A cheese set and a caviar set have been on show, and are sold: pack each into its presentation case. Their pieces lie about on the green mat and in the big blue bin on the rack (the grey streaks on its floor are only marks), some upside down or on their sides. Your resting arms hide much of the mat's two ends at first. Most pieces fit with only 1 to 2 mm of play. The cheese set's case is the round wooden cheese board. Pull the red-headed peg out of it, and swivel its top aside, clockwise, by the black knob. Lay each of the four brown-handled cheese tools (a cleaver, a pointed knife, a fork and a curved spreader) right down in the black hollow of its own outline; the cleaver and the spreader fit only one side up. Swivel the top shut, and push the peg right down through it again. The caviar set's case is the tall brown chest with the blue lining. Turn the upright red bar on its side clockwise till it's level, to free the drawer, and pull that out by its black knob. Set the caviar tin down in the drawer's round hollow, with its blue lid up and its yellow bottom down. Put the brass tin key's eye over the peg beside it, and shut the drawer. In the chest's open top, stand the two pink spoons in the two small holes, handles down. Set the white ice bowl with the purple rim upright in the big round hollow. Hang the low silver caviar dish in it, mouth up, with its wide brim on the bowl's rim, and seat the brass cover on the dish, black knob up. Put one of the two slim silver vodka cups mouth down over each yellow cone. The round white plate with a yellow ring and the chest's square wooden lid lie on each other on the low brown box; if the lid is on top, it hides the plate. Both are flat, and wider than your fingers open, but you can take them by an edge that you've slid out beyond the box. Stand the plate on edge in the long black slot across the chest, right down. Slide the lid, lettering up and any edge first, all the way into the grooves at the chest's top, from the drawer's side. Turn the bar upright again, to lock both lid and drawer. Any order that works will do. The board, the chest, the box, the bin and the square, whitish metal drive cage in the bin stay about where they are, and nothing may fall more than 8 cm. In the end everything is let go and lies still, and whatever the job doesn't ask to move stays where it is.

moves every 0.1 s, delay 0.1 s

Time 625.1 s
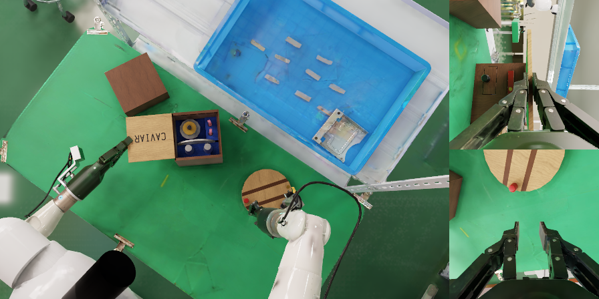C581 R518841254480598508553517417029e526724201 L418848317572501569502400499006e325804226

L505501495500499499495
L506501493500498499495
L506501493500497499495
L505500493
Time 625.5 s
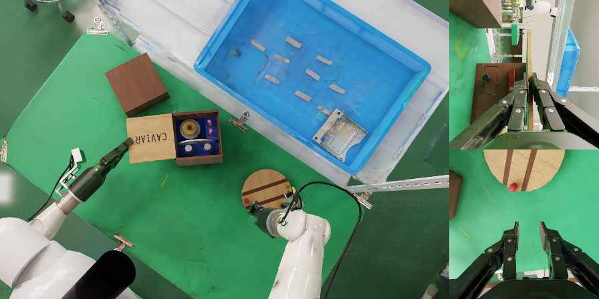C581 R518841254480598508553517417029e526724201 L419849316570500571501400498006e327805224

L504500492
L505500495499502500495
L505500499499503500495
L504500502500504500495
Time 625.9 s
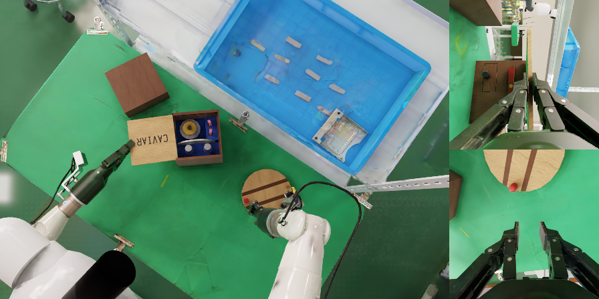C581 R518841254480598508553517417029e526724201 L420849314570500571501400499006e328806223

L505500502500504500495
L506499502
L507499501
L505499500
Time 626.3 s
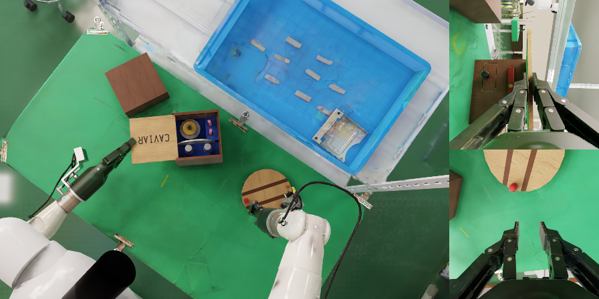C581 R518841254480598508553517417029e526724201 L422849316573500569501400499006e327805226

L503499499
L502499499
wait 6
L507500501
L513500502
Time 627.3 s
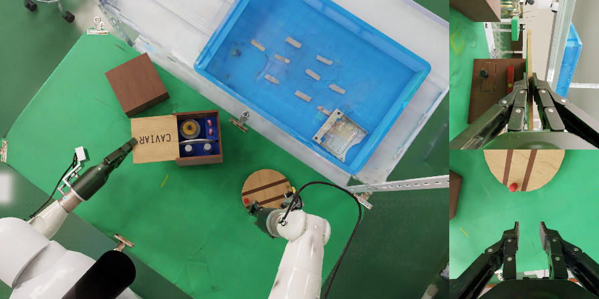C581 R518841254480598508553517417029e526724201 L423849316573500568501400499006e327805226

L518500502
L521500502
L523500502
L523500502
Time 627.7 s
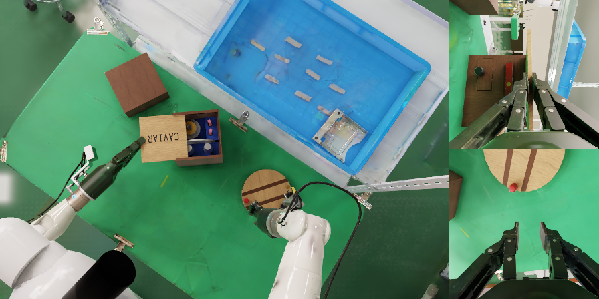C581 R518841254480598508553517417029e526724201 L430849317573500568501400499006e330808226

L523500502
L524500502e510508504
L522500502e509507505
L518500502
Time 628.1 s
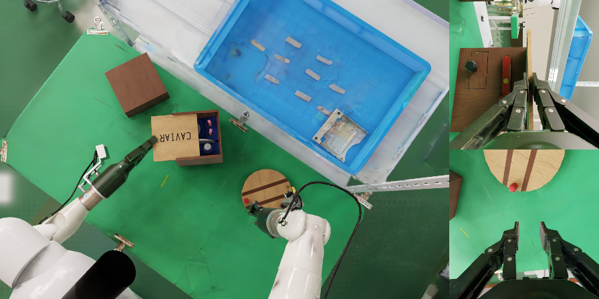C581 R518841254480598508553517417029e526724201 L440849318573500568502400498006e334811226

L514500501
L508500500
L507500501
L508500501
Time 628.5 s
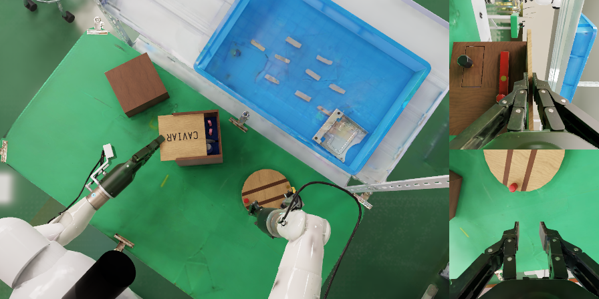C581 R518841254480598508553517417029e526724201 L445849318573500568501400499006e337813227

L508499501
L507500500e502502505
L507500501e502502506
L507499501
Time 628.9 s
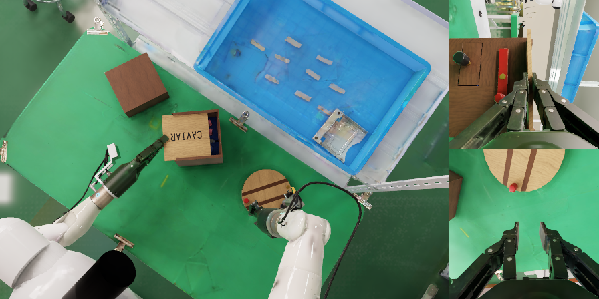C581 R518841254480598508553517417029e526724201 L448849318573500568501400499006e339814227

L504500501
hold
hold
hold
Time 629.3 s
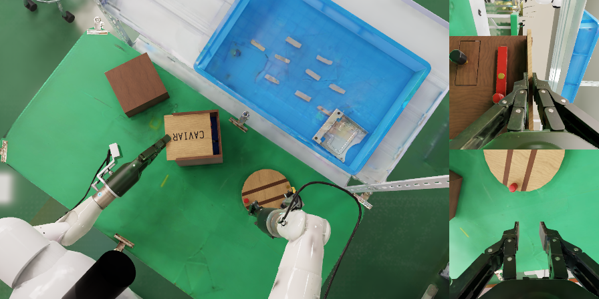C581 R518841254480598508553517417029e526724201 L449849318573500568501400499006e339814228

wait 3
L500500500500501500514
L500500500500501500510
L500500500500501500508
hold
hold
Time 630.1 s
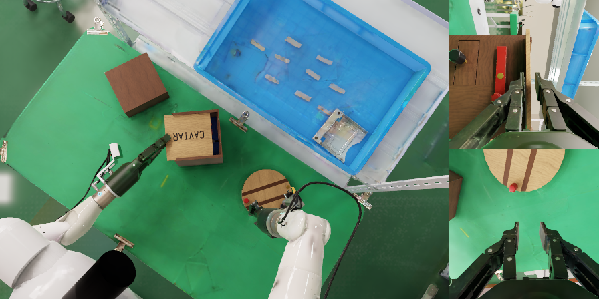C581 R518841254480598508553517417029e526724201 L449848319573500568501400499015e339814229

hold
L492500499
L485500499
L481501498
L481501498
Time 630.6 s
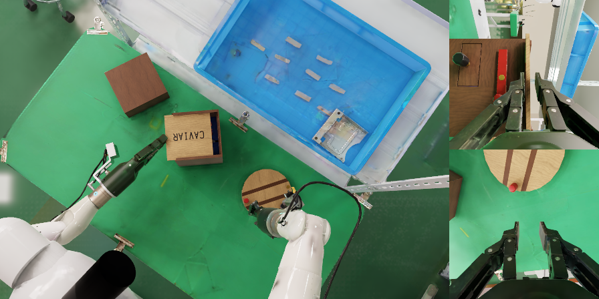C581 R518841254480598508553517417029e526724201 L446848318574500568500400499015e337813229

L486500498
L492498499
L497498500500500500485
L498499501500499500485
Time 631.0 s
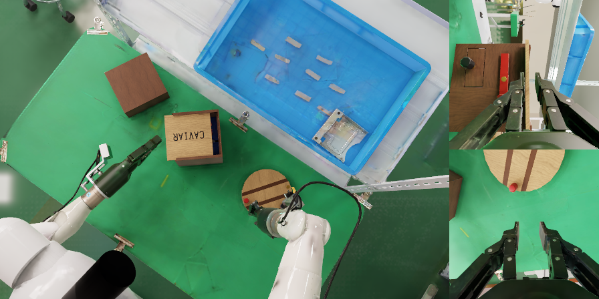C581 R518841254480598508553517417029e526724201 L441848317574500567501400499012e334811230

L498500501500499500493
hold
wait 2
L506500501
L512500501
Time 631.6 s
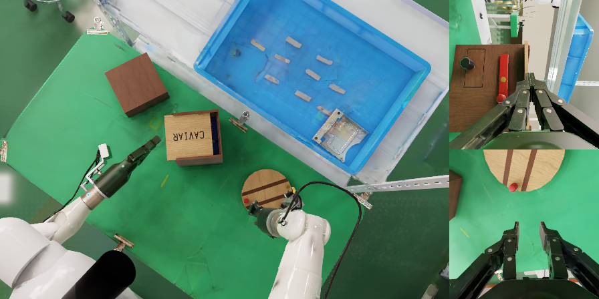C581 R518841254480598508553517417029e526724201 L441848318574500568501400499000e334811229

L515499502
L509499501e503503506
L507499501e502502507
L507499500
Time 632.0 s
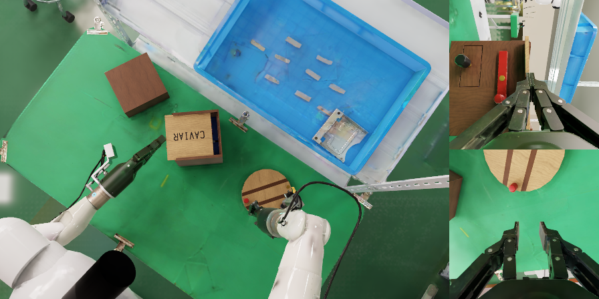C581 R518841254480598508553517417029e526724201 L445848318573500568501400499000e336813230

L508499501
L509500500
L510500499
L509500499
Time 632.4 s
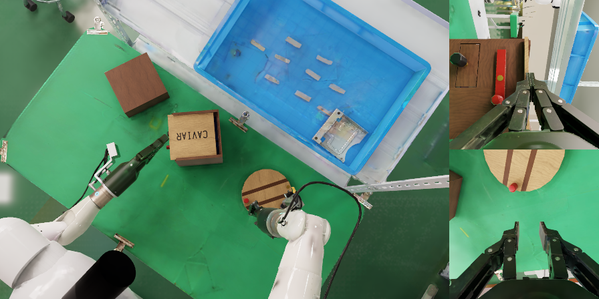C581 R518841254480598508553517417029e526724201 L448848319573500568501400499000e337814230

L506499499
L503500499
hold
hold
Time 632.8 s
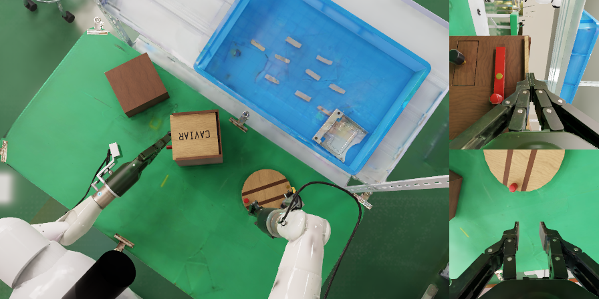C581 R518841254480598508553517417029e526724201 L450848319573500568501400499000e339814230

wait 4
L502500500
L503500500
L503500500
L504500500
L504500500
L504500501
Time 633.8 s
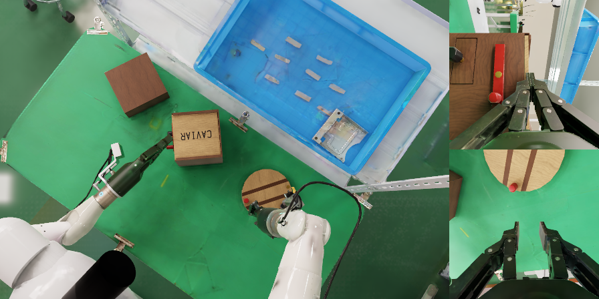C581 R518841254480598508553517417029e526724201 L451848319573500568501400499000e339815230

L502500501e500500506
L500500500
L500500500
hold
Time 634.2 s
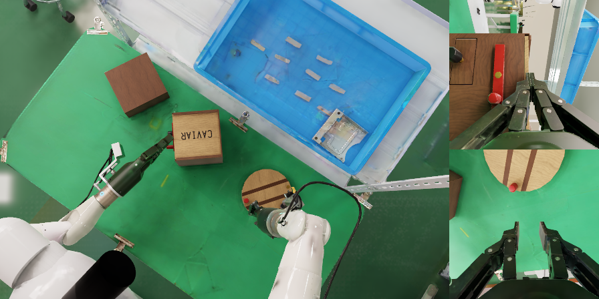C581 R518841254480598508553517417029e526724201 L451848319573500568501400499000e339815231

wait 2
L492500500
L486500499
L484501498
L488501498
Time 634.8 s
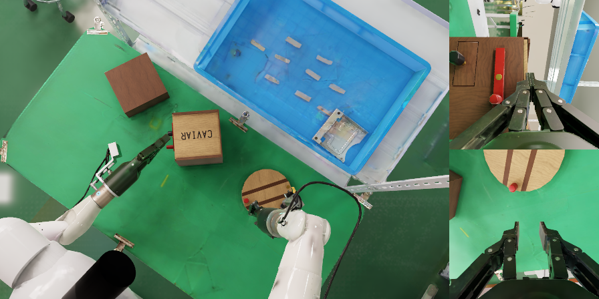C581 R518841254480598508553517417029e526724201 L448848319573500568500400499000e337814232

L490501499
L491501499
L491501499
L491501499
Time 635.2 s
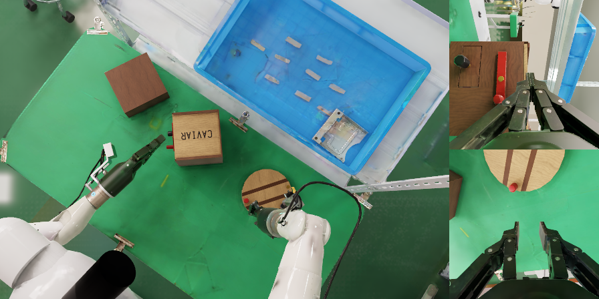C581 R518841254480598508553517417029e526724201 L444848318573500568500400499000e335812232

L491501499
L494501499
L497501499
hold
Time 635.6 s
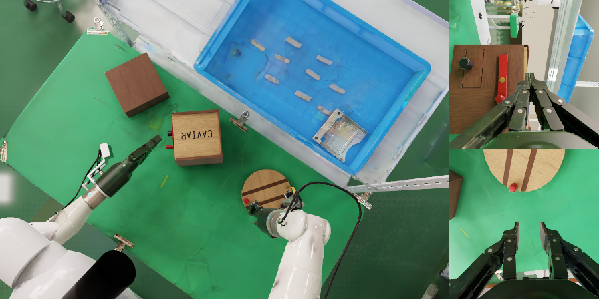C581 R518841254480598508553517417029e526724201 L442848318573500568500400499000e334811233

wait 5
L500512494500501500500
L499525487500503500500
L501530484501505500500
L501527485501505500500
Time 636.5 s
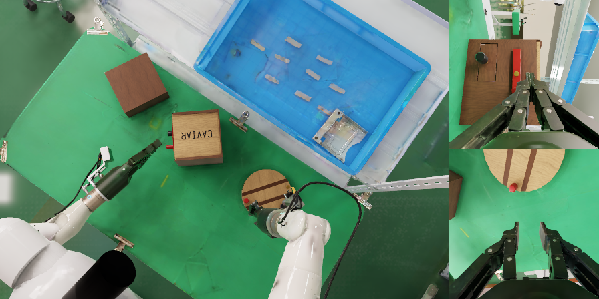C581 R518841254480598508553517417029e526724201 L441855315575500566501400500000e337813233

L510519490501503500500
L518512494
L520500498
L516494499
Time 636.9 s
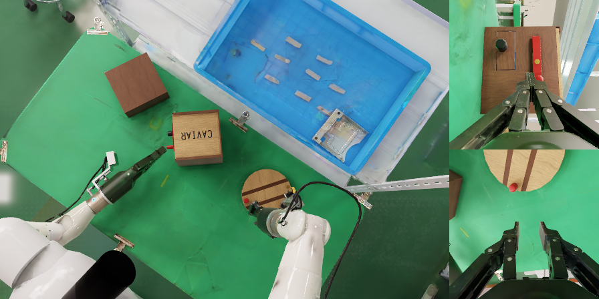C581 R518841254480598508553517417029e526724201 L445863311578500563501400498000e344817235

L509489500
L502488501
L499486503e486493505
L499486504e487493506
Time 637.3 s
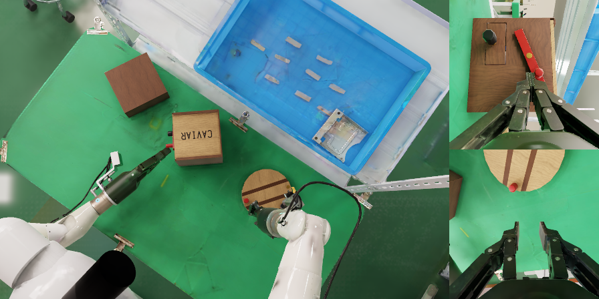C581 R518841254480598508553517417029e526724201 L448858310578500563501400498000e342816234

L499487506
L500489507
L499490511
L498492511
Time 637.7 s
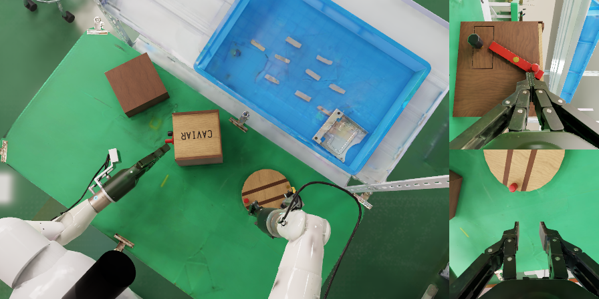C581 R518841254480598508553517417029e526724201 L448853312578500562501400499000e338814236

L498494510
L498496509
L498497508
L499497509
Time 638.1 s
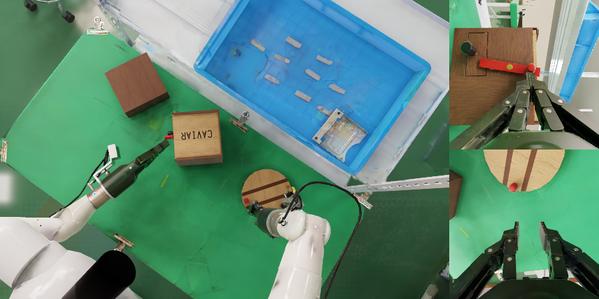C581 R518841254480598508553517417029e526724201 L448851315578500562501400499000e336813238

L499497507
L500498505
L495500497
L490501491
